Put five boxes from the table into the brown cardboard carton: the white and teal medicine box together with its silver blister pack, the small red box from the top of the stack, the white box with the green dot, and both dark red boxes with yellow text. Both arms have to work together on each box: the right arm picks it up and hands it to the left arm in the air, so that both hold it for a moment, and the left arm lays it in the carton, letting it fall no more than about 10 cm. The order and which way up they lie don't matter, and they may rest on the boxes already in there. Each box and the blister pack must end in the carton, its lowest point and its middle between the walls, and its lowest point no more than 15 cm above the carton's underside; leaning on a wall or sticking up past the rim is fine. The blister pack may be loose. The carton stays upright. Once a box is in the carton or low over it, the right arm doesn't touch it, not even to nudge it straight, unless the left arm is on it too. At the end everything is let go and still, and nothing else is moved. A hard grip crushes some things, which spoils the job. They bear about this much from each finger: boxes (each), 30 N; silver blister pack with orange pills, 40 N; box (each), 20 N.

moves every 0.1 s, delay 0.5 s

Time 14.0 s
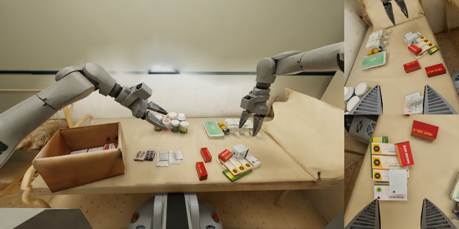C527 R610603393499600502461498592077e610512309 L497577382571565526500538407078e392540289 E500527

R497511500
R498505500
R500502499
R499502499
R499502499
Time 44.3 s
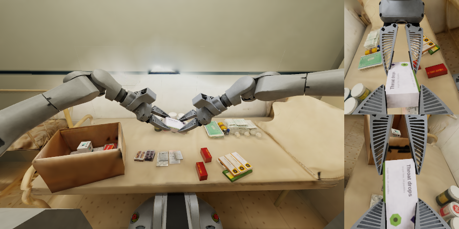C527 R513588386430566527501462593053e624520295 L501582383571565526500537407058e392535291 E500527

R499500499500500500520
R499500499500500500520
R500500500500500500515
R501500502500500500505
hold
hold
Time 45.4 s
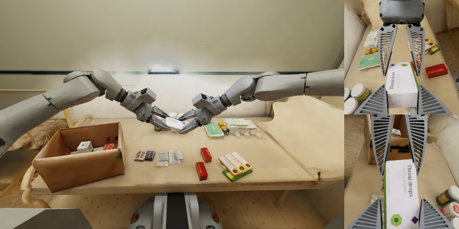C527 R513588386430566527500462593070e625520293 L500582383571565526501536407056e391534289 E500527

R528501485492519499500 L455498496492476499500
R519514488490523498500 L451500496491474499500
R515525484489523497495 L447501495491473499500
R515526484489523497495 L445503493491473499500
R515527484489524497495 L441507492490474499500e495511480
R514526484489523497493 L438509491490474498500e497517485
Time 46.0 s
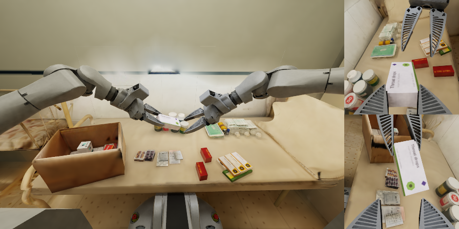C527 R524585380436569534518470594070e629519286 L485576384563565543532528410055e386531279 E500527

R512525484489522497495 L437511489490474497500
R512526484489523497493 L433512490490474498500
R512526484489523497494 L426508493491474499500e496468471
R512527484489522497495 L424506493492474499500e499473475
R512528484489522498500 L425507493492474499500
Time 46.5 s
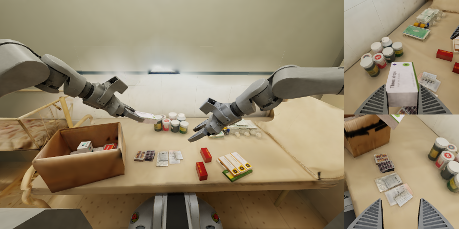C527 R530596374454577543552485584063e630518285 L459572383543569558569517429055e382528267 E500527

R512527485489523498500 L427510491491474498500
R512527485488524498500e490506516 L428513493491474498500
R512527485489524497500e489505516 L431518494492475498500
R511528485489523497500 L446534499494480499500
R512529484489523498500 L461549503495485499500
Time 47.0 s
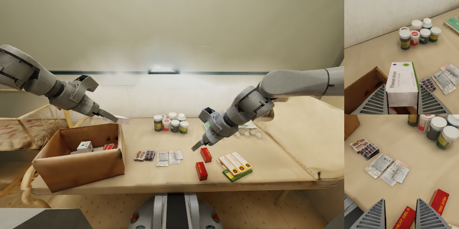C527 R536609367475587542582496558055e626517291 L425573379519576562593505465055e381521257 E500527

R510537491491519498500 L481559506497493499500
R507545497493514498500e484503518 L493558510e497542507
R504539499495507499500e486497515 L505554508e498543505
R500523505 L508543507
R500509506 L506533504
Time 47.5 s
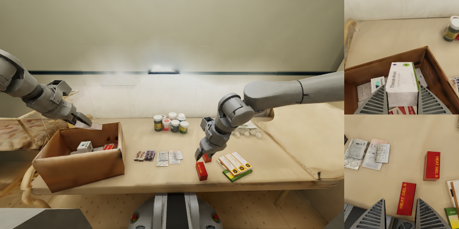C527 R542621360493595531598501519055e621519298 L395586378499583556600501501055e381520255 E500527

R502505501 L506529500
R502503499e496486504 L504515500
R502502499e496486504 L504506499e500497499
R499495505 L502501501e499494499
R500497503
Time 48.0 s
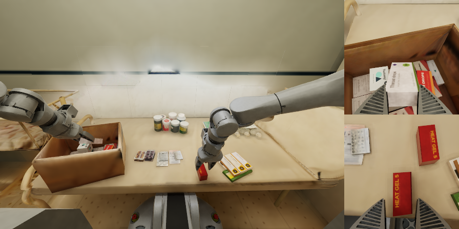C527 R544636360498597525600500507055e616520304 L393611381497583556600501503055e381534256 E500527

R502502498
hold
hold
hold
hold
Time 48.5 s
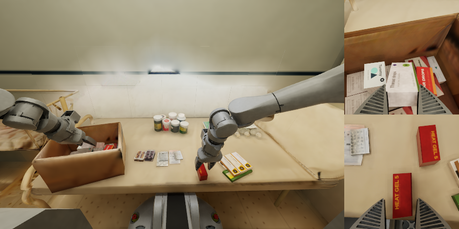C527 R544636360498597525600500507055e615518305 L393614381498583556600501503055e381536256 E500527

hold
hold
R500506501 L500500500500500500520
R501512503501500499500 L500500500500500500520
R501517504 L500500500500500500512
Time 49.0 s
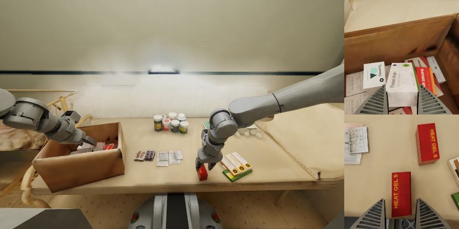C527 R544636360498597525600500507055e615518305 L393614381498583556600500503055e381536256 E500527

R501518503e491497508
R501517503500499500495e491494508
R499511507501499500495
R499506506501500500493
R500504502500500500493
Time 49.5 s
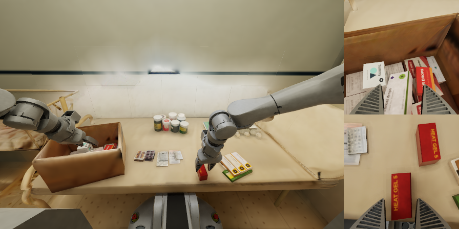C527 R544640361499597526600500507055e614518306 L393614381498583556600500503073e381536256 E500527

R501502500500500500493
R501502500500500500493
R501502499500499500493
R500502499500499500493
R501501499500500499494
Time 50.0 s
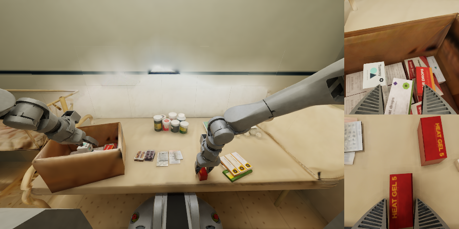C527 R544645362498597526600500507045e612518308 L393614381498583556600500503073e381536256 E500527

hold
hold
hold
hold
R499490500 L500490497500501500500
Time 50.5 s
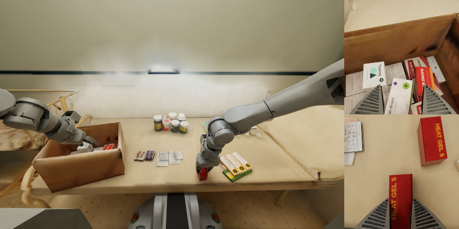C527 R544645362498597526600500507035e612518308 L393614381498583556600500503073e381536256 E500527

R499480500 L500481495501503500500
R496458503502497501500 L500464489501506501500
R494442507504494501500 L501455484501509502500
R488443513508485502500e509464486 L516450484503515502500
R483451518511478503500e509470485 L528451485504520503500e499475481
R482462518512475502500 L546470489504524504495
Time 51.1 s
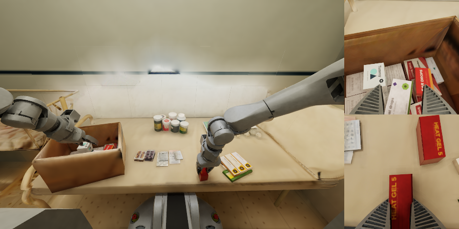C527 R545643361499597525600499507035e612515307 L394609381500582557600500501073e381534254 E500527

R482469517512475502500 L557491493504526504495
R483474514512474502500 L566494500506527503493
R483475514512475502500 L567494504507527503493
R483475514511475503500 L568497504507527503493
R483475514511475503500e513508486 L567496504508527503495
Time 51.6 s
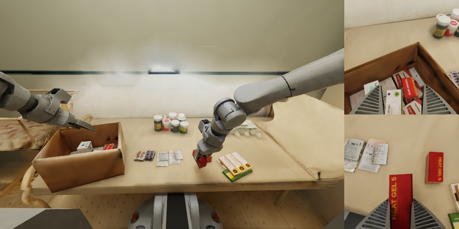C527 R538620367487592536594499535035e617505301 L404584376514578562596504473072e380527248 E500527

R485475515512476502500e512510487 L566495505508527503500
R483475516512476503500 L565494506508526503500
R482476515511476503500 L563492508508526504500e503493534
R483475516512476503500 L567473515512528503500
R483475516512475503500 L577464519515532503500e504536556
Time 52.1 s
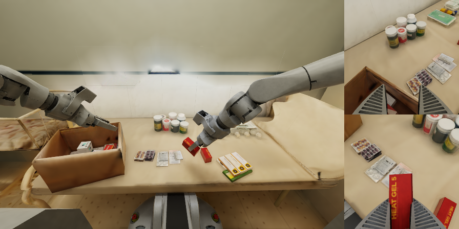C527 R529609373464583543568491573035e622504295 L438581377540571558573514433059e380523250 E500527

R482475516511475503500 L592463518516537503500e511547570
R484478515511477502500 L601462516516538502500e519542577
R483478513511479502500e494512512 L596462515515536502500e526527575
R487484509507484502500e495512510 L566465513512524500500
R492493506504490502500 L536474511508513499500
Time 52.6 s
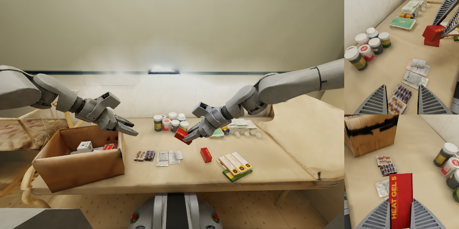C527 R520597380442572538531476592035e625507292 L462586377556570545545520413057e383522264 E500527

R496497504502495501500 L515489506504505500500
R497497502 L505495504
R498497501 L500498503
R498497501 L500498503
R498497501 L499498503
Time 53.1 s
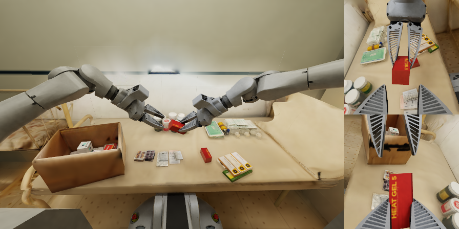C527 R513589385430566527502463593035e623510295 L497577381571565526501536407057e389534286 E500527

R499498500 L499498503
L500499503
L500499502
hold
hold
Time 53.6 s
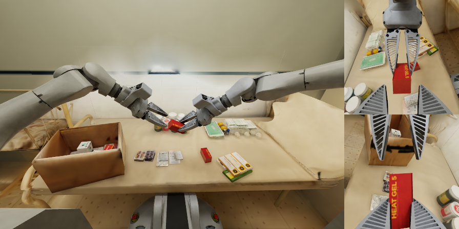C527 R513588386429565527501463593035e623511296 L497576381571565526500537407057e390535289 E500527

hold
L504505502
L509510504
L516516505499500500495
L519519506498500500495
L517516505499500500493e508500512
L513511504500500500493e505497509
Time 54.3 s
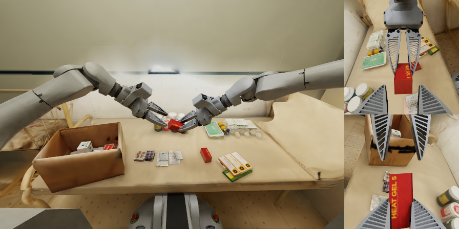C527 R513588386429565527501463593035e623511296 L498576382571565527500538408057e391535290 E500527

L506502503500500500493
L503499501500500500493
L501500500500500500493
L500501499500500500493
L500501499500500500494
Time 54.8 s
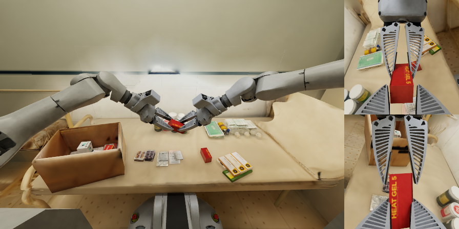C527 R513588386429565527501463593035e623511296 L505585384570566526500537407046e394537294 E500527

hold
hold
hold
R499500500500500500519
R499500500500500500519
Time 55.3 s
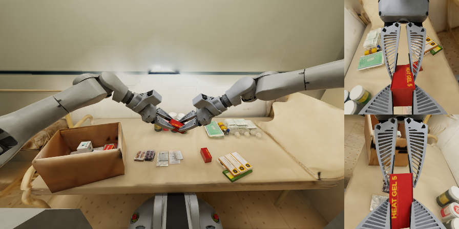C527 R513588386429565527501462593035e623511296 L506584385570566526500537407035e395537294 E500527

R500500501500500500514
R500500501500500500505
hold
hold
hold
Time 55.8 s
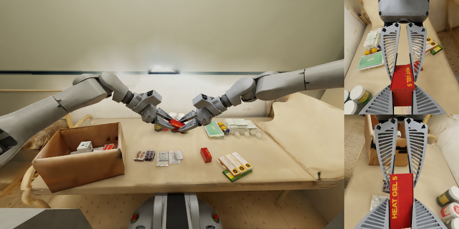C527 R513588386429565527500462593049e623511296 L506585385570566527500537407035e394537294 E500527

R508494498 L493498499498497499500
R515487495 L485496498497493499500
R528488494497507499500 L469494497496485499500
R539493493494514498500 L458493495495480498500
R535506497491521498500 L447495492493476498500
R528518502489525498500 L443497491492474499500
R525529500488526497500 L438500489491474499500
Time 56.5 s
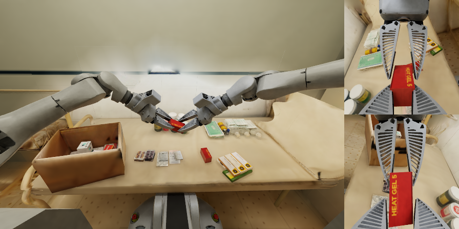C527 R515585385429565526500462593050e624511294 L503583384570566528505535407035e392536290 E500527

R525531500488525496500e499503503 L436502487491474499500
R525532499487525496500e496504508 L432507486491474499500e493507465
R524534498487525497500 L432511484490475499500e495516471
R524536496487524496500 L434517481490477497500
R523533498487524496500 L434513482491478497500
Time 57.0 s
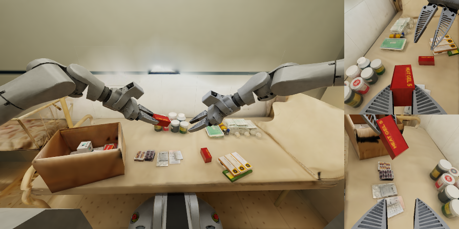C527 R531591385445573540536478590050e628509287 L476573382556565551548524416035e384532272 E500527

R524532500487525496500 L434515482491479497500e496481462
R524532500487525496500 L430514484491479498500
R524532499488524496500 L431517483491479498500
R524532500488524496500e485511520 L431517482491479498500
R523532501488524497500e483514521 L431520481490479498500
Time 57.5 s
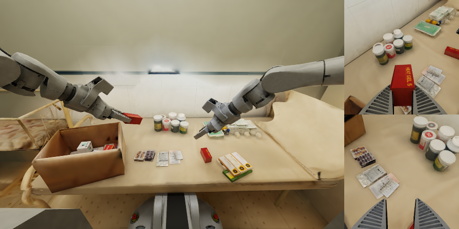C527 R542605386468584543573493568050e624510293 L442572376535569563579513441035e381531255 E500527

R524535498487525497500 L431520480490479498500
R518541502490520497500 L432522481490479498500
R514548506492515497500 L433525481491479497500
R509544503494508498500 L443536488493482498500
R504534502497503499500 L452544494494485498500
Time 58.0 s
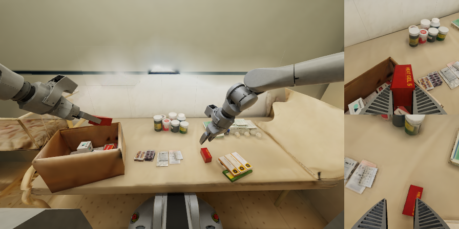C527 R553617387487593535594499535050e617512302 L411571371517574565595505469035e380523242 E500527

R502520499e497514502 L474552503497492498500
R503510497e501509500 L487555509500497500500
R503504497 L499550508e499504500
R503503497 L500542506e500502501
R502502498 L499537500
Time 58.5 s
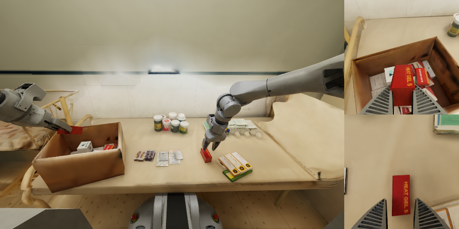C527 R558635390496596526599500513050e610519310 L381587365499581558600500501035e380518238 E500527

R502502498 L499527499
R502501499 L499511501
L499504500
L498500501
L498500501
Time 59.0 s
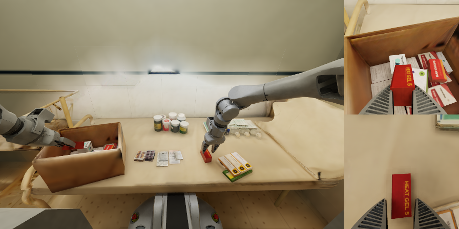C527 R558636390497597526599500513050e609521310 L380609367499581558600500502035e380520238 E500527

L498500501
L498500501
hold
hold
hold
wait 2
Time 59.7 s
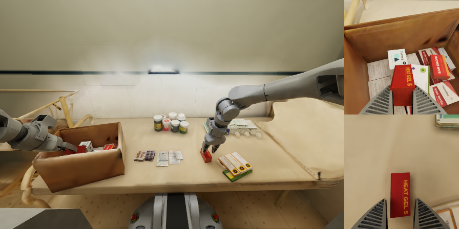C527 R558636389497597526599500513050e609521310 L380610367499581558600500502035e380521238 E500527

R499506500 L500500500500500500520
R499513501 L500500500500500500520
R498517502 L500500500500500500513
R498517503
R498516503500500500495
R499516503500500500495
R499510502500500500495
R499505500500500500493
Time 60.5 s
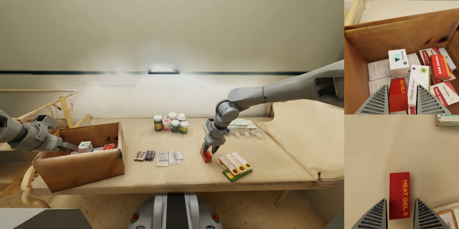C527 R558640390497597526599499513050e608523311 L379610367499581558600500503052e380521238 E500527

R499501500500500500495
R500501500500500500493
R500501500500500500493
R500501499500500500493
hold
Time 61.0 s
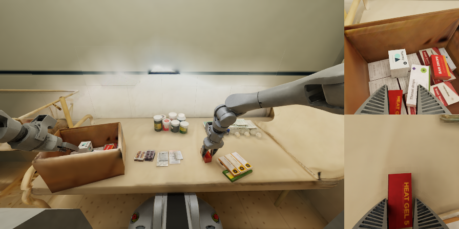C527 R558645391497597526599500513043e607526312 L379610367499581558600500503052e380521238 E500527

hold
hold
hold
hold
R500491500 L500491497500501500500
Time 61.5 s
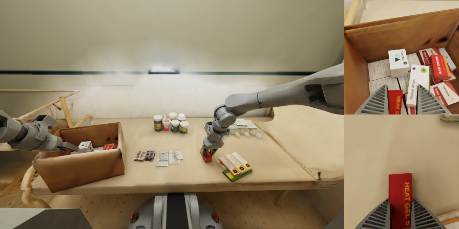C527 R558645391497596526599500513035e607525312 L379610367499581558600500503052e380521238 E500527

R500481500 L500482495501503500500
R497461500501498500500 L503465490502507501500
R494445501502496501500 L505453486502510501500
R483443502507487502500 L521450488504515501500
R476449502511479503500e520487483 L537453491505520502500
R472461498511475504500e521496481 L554469499505523502500
R475472496511476503500 L563486504505524503500
R474475495511476503500 L568493510506524503500
